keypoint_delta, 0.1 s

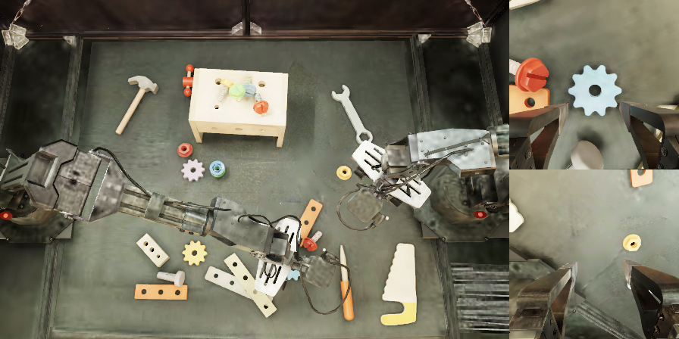R 246 823 222, -4 100 0, -75 -3 66, 53. L 66 918 75, 27 96 -11, -39 0 -92, 54. Camera 932, 0 95 30, 100 0 0

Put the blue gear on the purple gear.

R500516499512498497506502504 L500500500498500496502500504
